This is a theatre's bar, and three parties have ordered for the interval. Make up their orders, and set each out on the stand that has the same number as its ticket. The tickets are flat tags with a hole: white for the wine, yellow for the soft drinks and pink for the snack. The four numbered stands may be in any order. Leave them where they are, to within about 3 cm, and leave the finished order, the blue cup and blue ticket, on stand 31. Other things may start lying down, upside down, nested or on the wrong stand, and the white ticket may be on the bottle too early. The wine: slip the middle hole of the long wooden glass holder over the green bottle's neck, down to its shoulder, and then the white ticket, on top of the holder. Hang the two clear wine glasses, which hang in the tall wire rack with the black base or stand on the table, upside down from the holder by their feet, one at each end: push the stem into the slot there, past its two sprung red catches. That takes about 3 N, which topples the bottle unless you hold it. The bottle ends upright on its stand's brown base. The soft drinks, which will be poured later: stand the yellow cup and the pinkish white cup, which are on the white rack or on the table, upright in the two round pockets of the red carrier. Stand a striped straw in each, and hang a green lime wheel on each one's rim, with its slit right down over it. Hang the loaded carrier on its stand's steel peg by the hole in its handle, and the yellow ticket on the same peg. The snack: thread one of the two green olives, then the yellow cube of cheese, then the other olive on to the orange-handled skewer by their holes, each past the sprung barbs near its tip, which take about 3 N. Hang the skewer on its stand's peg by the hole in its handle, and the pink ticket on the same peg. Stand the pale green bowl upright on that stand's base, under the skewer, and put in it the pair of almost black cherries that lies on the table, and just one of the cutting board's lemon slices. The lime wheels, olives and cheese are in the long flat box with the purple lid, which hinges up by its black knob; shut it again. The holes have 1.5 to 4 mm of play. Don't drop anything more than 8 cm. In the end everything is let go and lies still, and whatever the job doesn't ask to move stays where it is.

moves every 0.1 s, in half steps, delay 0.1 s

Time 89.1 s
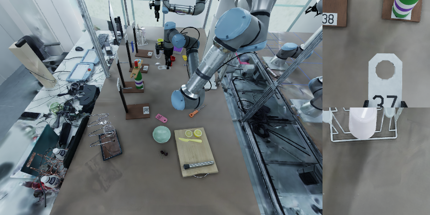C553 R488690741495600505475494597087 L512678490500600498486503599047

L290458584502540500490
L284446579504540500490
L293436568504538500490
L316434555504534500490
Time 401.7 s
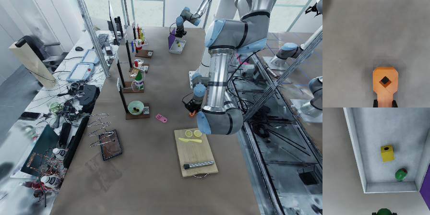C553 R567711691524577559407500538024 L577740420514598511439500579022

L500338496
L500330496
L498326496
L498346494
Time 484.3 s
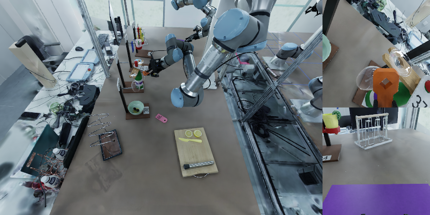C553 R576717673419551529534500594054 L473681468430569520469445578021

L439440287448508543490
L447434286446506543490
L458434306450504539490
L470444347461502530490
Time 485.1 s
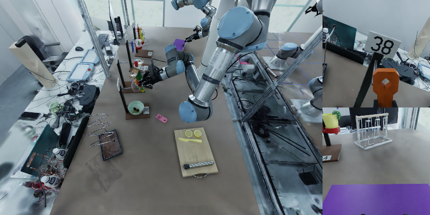C553 R576717673419551529534500594054 L462669428414551503485469594022

L498496492
L498498494
L500498496
hold
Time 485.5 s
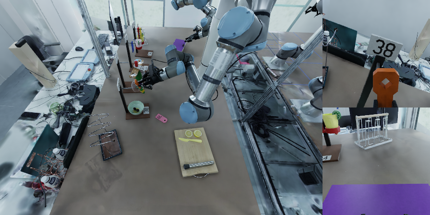C553 R576717673419551529534500594054 L462669427413550502485470594022

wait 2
L496510500496500502490
L486536499484500509490
L476572493471500517490
L473606489455500526490
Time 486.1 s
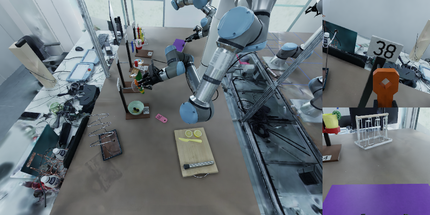C553 R576717673419551529534500594054 L461670426412548501486471595022

L477626485446500533490
L487626483444500533490
L497604484453500528490
L504572490467500520490
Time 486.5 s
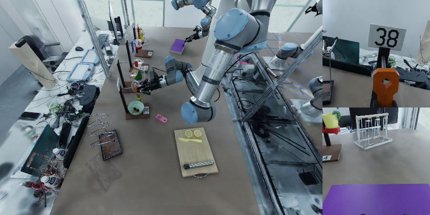C553 R576717673419551529534500594054 L458683425407536493488489599021

L506544494481502511490
L504526498488502505490
L504514500494500502490
L502510500
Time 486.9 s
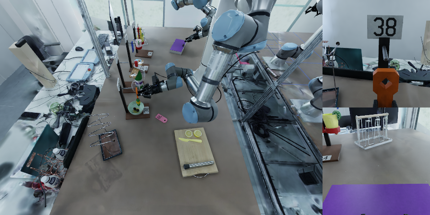C553 R576717673419551529534500594054 L458689423405529489489499599022

L502506502
L502504502
hold
hold
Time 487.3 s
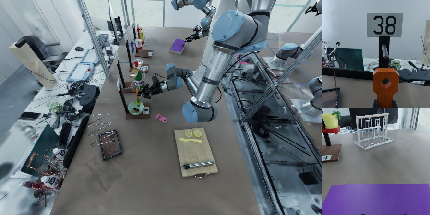C553 R576717673419551529534500594054 L459690423405529489488500599022

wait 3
L492480500502502498490
L486460501502502496490
L480454499
L476456497
L478468497
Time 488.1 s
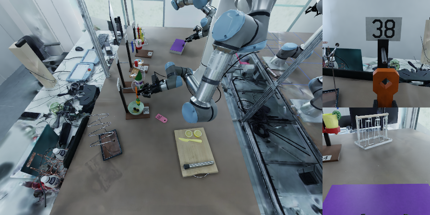C553 R576717673419551529534500594054 L457687424405530490489500599022

L480478497
L484486497
L486490499
L488494499
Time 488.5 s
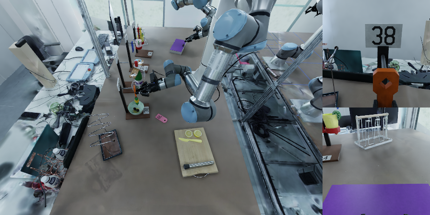C553 R576717673419551529534500594054 L455684423405531490489500599022

L488496499
L490498498
L490498498
L490498496
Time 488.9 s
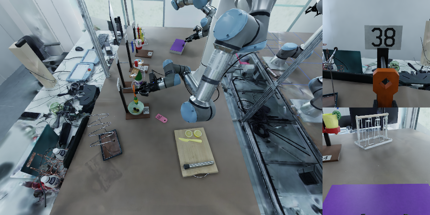C553 R576717673419551529534500594054 L454684423405531490489500599022

L490500496
L490500496
L492500498
L492500498
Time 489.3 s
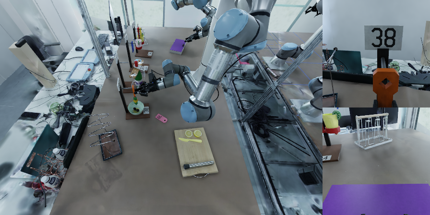C553 R576717673419551529534500594054 L453684423405531490489500599022

L490498498
L490498498
L490498498
L492498498
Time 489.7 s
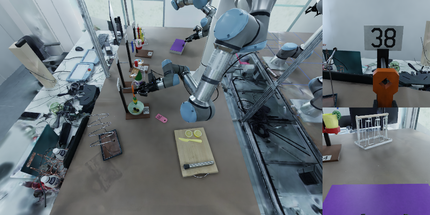C553 R576717673419551529534500594054 L452684423405531490489500599022

L494500498
L496500498
L496500498
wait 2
L494500498
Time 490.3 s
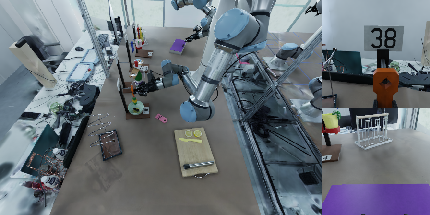C553 R576717673419551529534500594054 L451684423405531490489500599022

L490500498
L488500499
L486500499
L486500499
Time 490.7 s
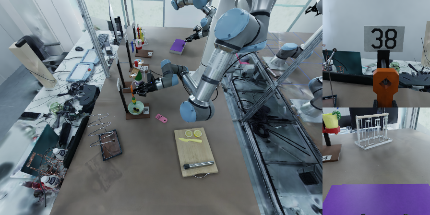C553 R576717673419551529534500594054 L450684423405531490489500599022

L488500499
L492500498
L492500498
L492500500
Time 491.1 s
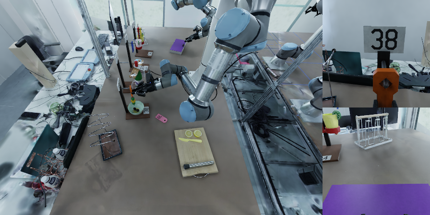C553 R576717673419551529534500594054 L449684423405531490489500599022

L492500500
L492500500
L492500500
L492502498
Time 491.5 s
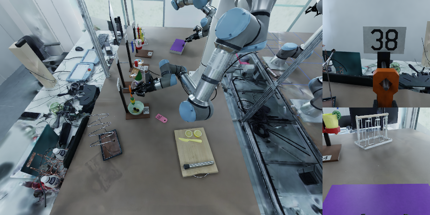C553 R576717673419551529534500594054 L448684423405531490489500599022

L492502498
L494502498
L494502500
L494500500
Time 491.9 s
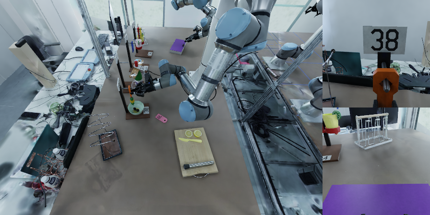C553 R576717673419551529534500594054 L447684422405531490489500599022

L492500500
L492500500
L494500500
L496502500500500498516
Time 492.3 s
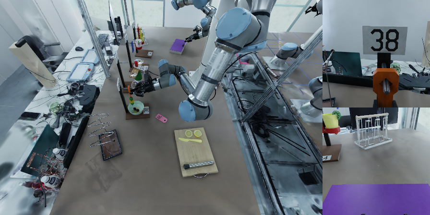C553 R576717673419551529534500594054 L446684422405531490489500599022

L498502500500500498516
L500500500500500498516
L500500500500500500516
L502500500500500500513
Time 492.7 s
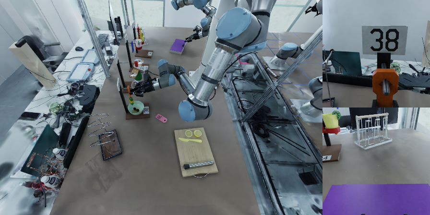C553 R576717673419551529534500594054 L445684422406531490489500599031

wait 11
L526494505
L587476512
L643456515
L655446514
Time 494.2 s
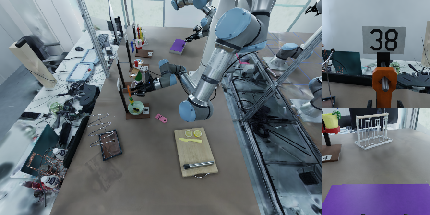C553 R576717673419551529534500594054 L449683423406531490489500599037

L623454510
L580466506
L544480502
L522490501
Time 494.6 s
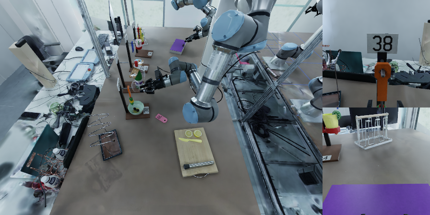C553 R576717673419551529534500594054 L465678425406531490489500599037

L510496500
L504498500
hold
hold
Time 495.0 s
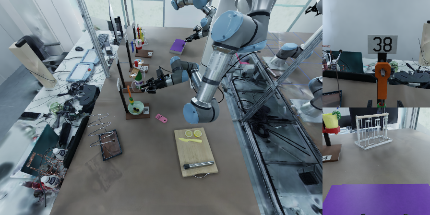C553 R576717673419551529534500594054 L467677425406531490489500599037

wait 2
L498504500502500498500
L498512498510498496500
L498524496520494493500
L500540492531490488500
L501556488545484484500
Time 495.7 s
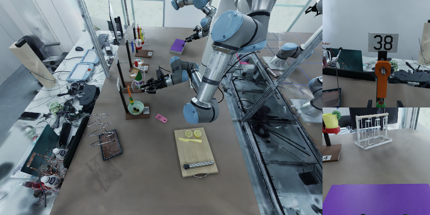C553 R576717673419551529534500594054 L467679425406534490488495599037

L503570484555480479500
L507580482567474475500
L511588479573468470500
L515594477579462468500
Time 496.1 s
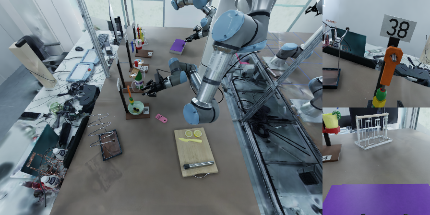C553 R576717673419551529534500594054 L467686423410543492480476595037

L521596475580456466500
L525596475580452464500
L529592475578450464500
L531586474574448464500
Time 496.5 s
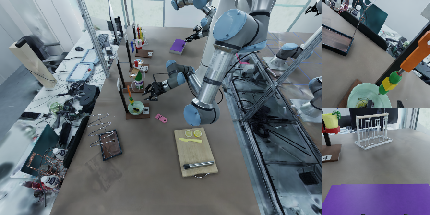C553 R576717673419551529534500594054 L469697420418557494460451577037

L533580476568448467500
L533570478561450469500
L529560481553454471500
L525546483541462478500
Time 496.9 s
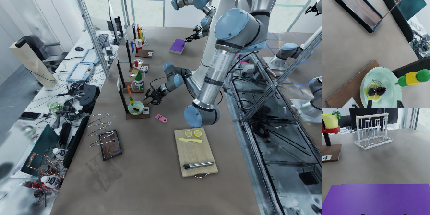C553 R576717673419551529534500594054 L474708417430571497436439547037

L519534487531472482500
L512522491519482489500
L508512494512490493500
L504506496506494498500
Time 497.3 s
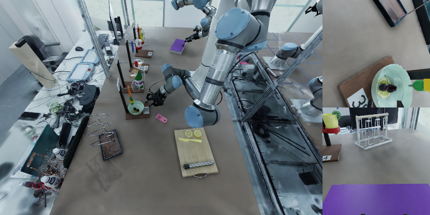C553 R576717673419551529534500594054 L476712416435576498428439532037

hold
hold
hold
L500502500502498498500
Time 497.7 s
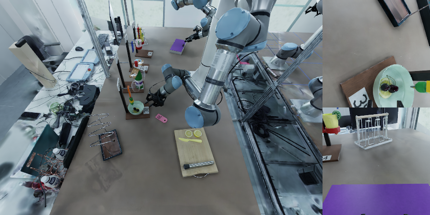C553 R576717673419551529534500594054 L476712416436576498427439530037

L504508498506492496500
L510516496514484491500
L518526491523474485500
L525534489533464480500
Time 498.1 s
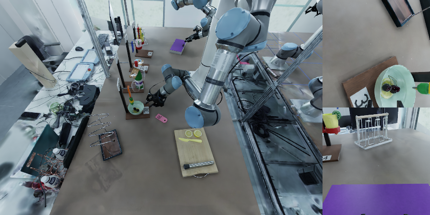C553 R576717673419551529534500594054 L477713415437578498425439526037

L535542484541454474500
L543548482546444468500
L549550480550434463500
L555552479552426459500
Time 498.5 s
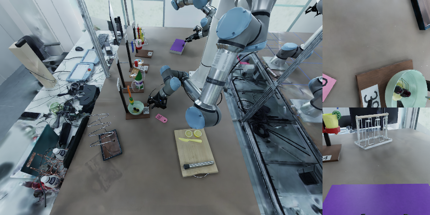C553 R576717673419551529534500594054 L481718414445584501416445502037

L561550477550420457500
L565546479550418455500
L565542479546416456500
L565536481542418456500
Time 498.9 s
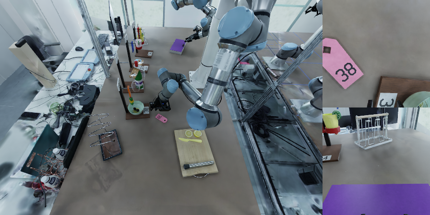C553 R576717673419551529534500594054 L488724411460592505414464464037

L563530483536422458500
L557522485532428460500
L551518487526436465500
L542512490521448471500
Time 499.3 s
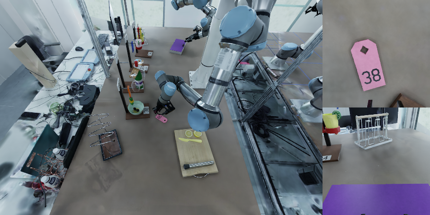C553 R576717673419551529534500594054 L495728409475596509427487433037

L532508492515462479500
L520504495509476486500
L512502495504486492500
L506500498502492496500
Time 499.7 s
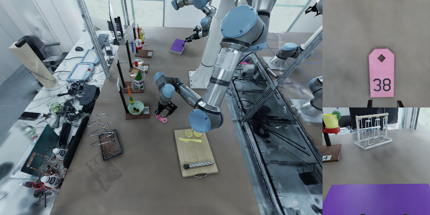C553 R576717673419551529534500594054 L500730408482598512439499421037

hold
hold
hold
hold
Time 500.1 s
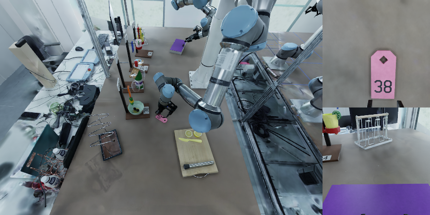C553 R576717673419551529534500594054 L500730408483598512441500419037

L502512498500500500523
L504522496500500500523
L504532496500500500523
L506538498500500500523
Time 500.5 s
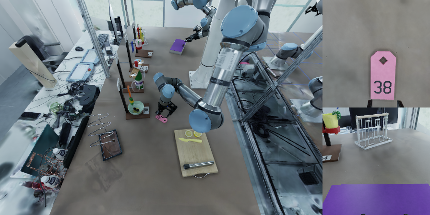C553 R576717673419551529534500594054 L500731408483598512441500419043

L504540498500502500511
L504538500
L504536500
L504532500
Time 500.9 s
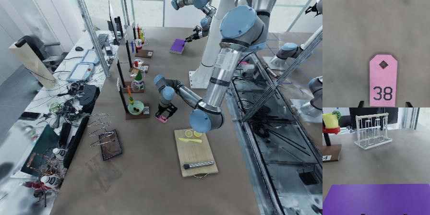C553 R576717673419551529534500594054 L501735408484598512441500419060

L504530500
L502528500
L502524500
L502522500
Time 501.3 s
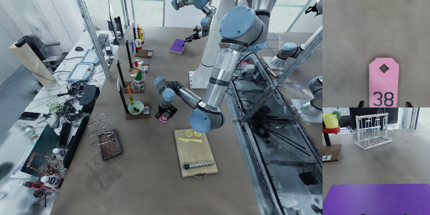C553 R576717673419551529534500594054 L501738407484598512441500419060

L502518500
L500516502
L500516502
L500514502
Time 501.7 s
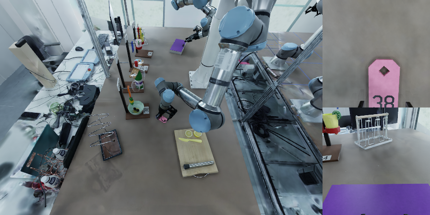C553 R576717673419551529534500594054 L501740407484598512441500419060

L498514504
L498512504
L498512504
L498512504
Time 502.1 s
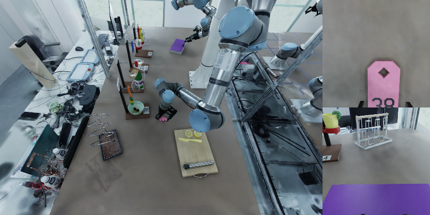C553 R576717673419551529534500594054 L501742407484598512441500419060

L498510504
L498510506
L498510506
L498510506
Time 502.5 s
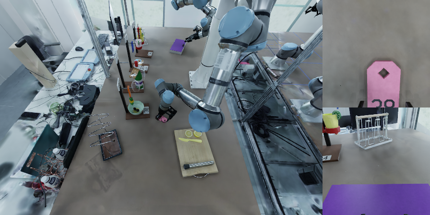C553 R576717673419551529534500594054 L501743407484598512441500419060

L498510504
L498510504
L500510504
L500510504
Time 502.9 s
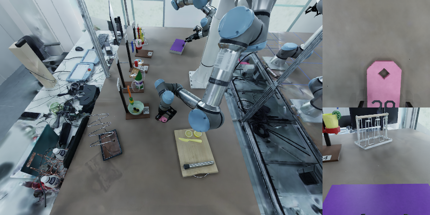C553 R576717673419551529534500594054 L501744407484598512441500419060

L500508504
L500506504
L498504504
L498504504
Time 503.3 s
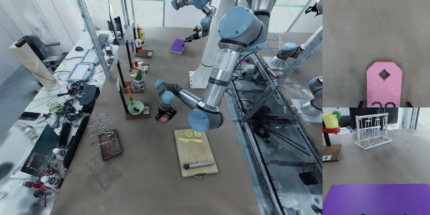C553 R576717673419551529534500594054 L501745407484598512441500419060

L500502504
hold
hold
hold
L500500500500498500460
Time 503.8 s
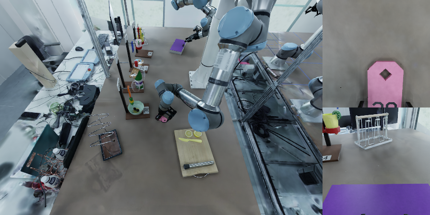C553 R576717673419551529534500594054 L501745408484598512441500419060

L500500500500498500460
L500500500500498500460
hold
L500500500500500500460
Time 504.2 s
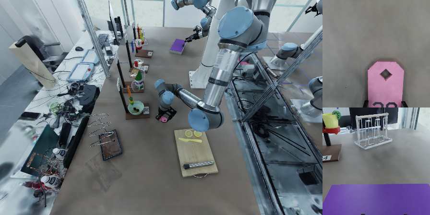C553 R576717673419551529534500594054 L501745408483598512441500419048

L500500500500500500460
L500500500500500500460
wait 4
L500480500
L500462500
L500430500
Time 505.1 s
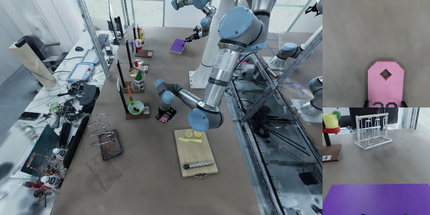C553 R576717673419551529534500594054 L501745408483598512441500419047

L498404498
L500398496
L500402496
L500428496
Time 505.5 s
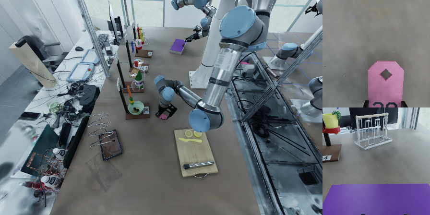C553 R576717673419551529534500594054 L500735409483598512441500419047

L500452496
L500474496
L500486496
L500494498
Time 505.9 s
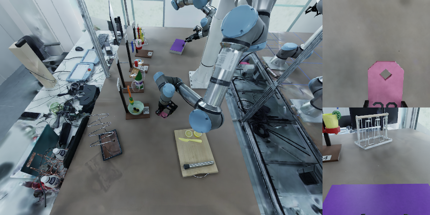C553 R576717673419551529534500594054 L501728408483598512441500419047

hold
hold
L500506498
L500506500
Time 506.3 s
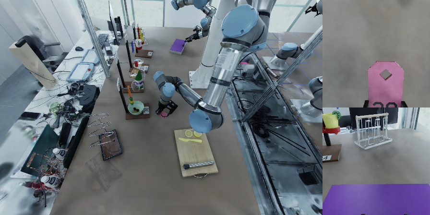C553 R576717673419551529534500594054 L500727408483598512441500419047

L500506500
L500504500
hold
hold
hold
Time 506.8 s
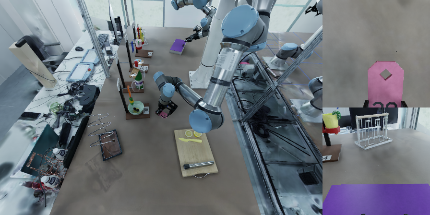C553 R576717673419551529534500594054 L500728408483598512441500419047

L498500500500502502490
L494500500498506504490
L486502499494512508490
L476502497489520513490
L466504498483528517490
L454504496477536523490
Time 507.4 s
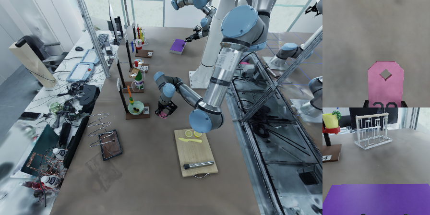C553 R576717673419551529534500594054 L499728408480597510437496422047

L446504497471544527490
L436502495466552532490
L430500495460558534490
L424494498454564534490
